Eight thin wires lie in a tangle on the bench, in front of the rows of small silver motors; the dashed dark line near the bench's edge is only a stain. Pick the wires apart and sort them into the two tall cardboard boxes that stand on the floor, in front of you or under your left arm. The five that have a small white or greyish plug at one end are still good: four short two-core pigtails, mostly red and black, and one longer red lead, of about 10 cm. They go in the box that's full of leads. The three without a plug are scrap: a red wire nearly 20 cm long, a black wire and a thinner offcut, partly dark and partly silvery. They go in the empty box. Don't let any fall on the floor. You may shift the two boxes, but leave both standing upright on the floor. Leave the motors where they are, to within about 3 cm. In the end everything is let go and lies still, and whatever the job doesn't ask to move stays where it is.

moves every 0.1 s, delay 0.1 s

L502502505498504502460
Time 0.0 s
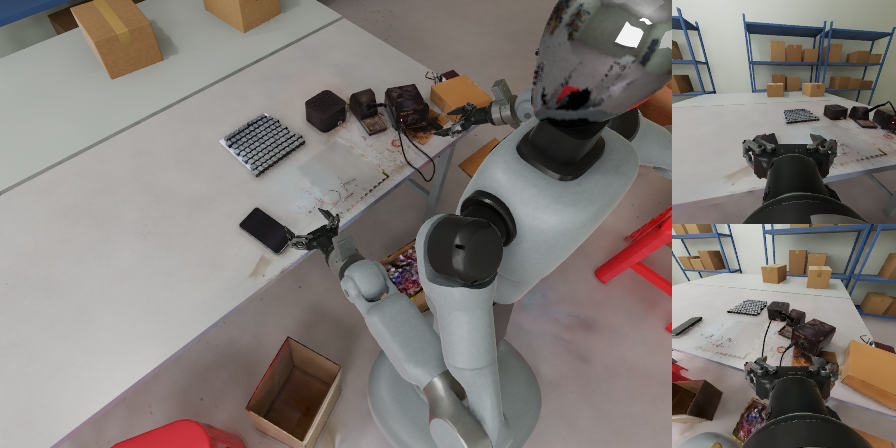C556 R577748514432559544555500584102e701701429 L471746423448529581584499554102e555721283

L504505510496508503460
L510512524491518508460
L516518535487527512460
L517522540485532514460
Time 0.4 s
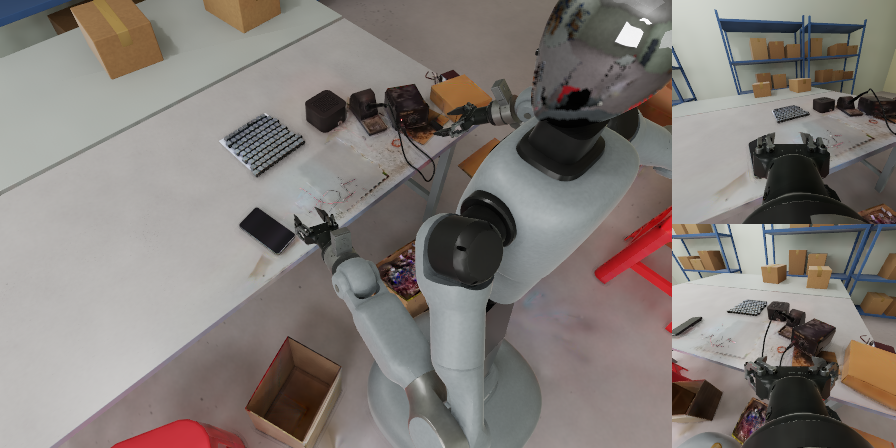C556 R577748514432559544555500584102e701701429 L476749432467534588594513531050e539721284

L518524541484534515468
L517523539484533514483
L516522536484532513494
L515519531486529512500
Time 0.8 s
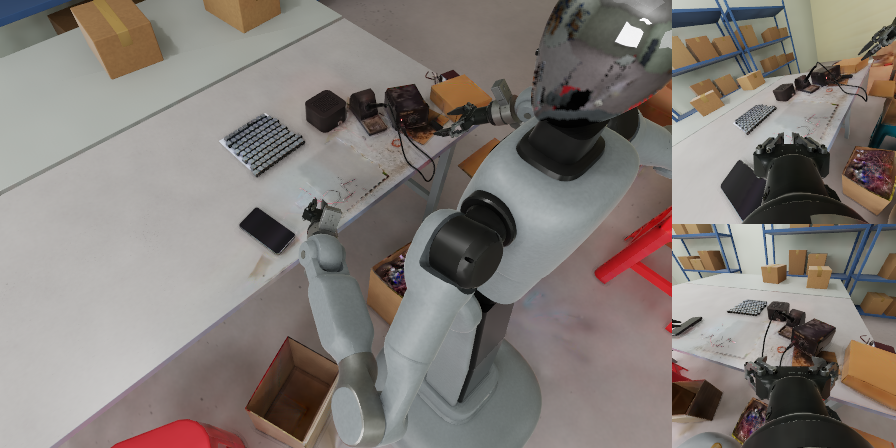C556 R577748514432559544555500584102e701701429 L486758449502551586591534477018e506719295

L513518527487527512500
L514517525488526511500
L512515523488524511500
L513514522488524511500
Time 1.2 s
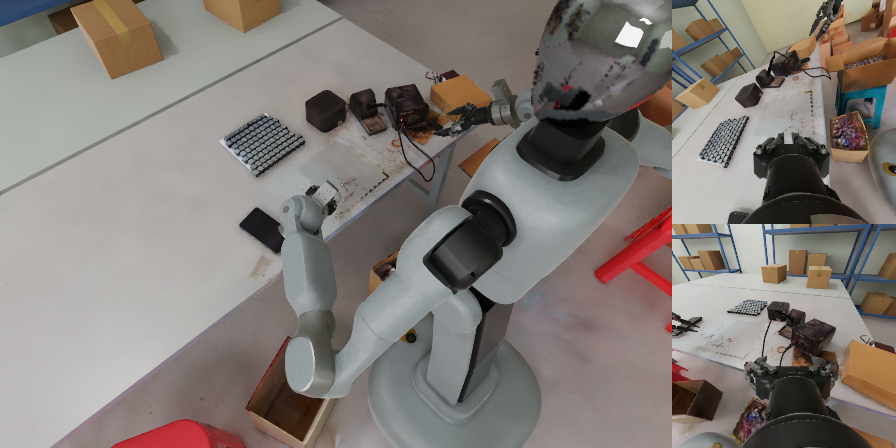C556 R577748514432559544555500584102e701701429 L493765459523567570568540439018e486717316

L514512521488524511500
L512512520488523512500
L512512519488524513500
L512511517488524514500
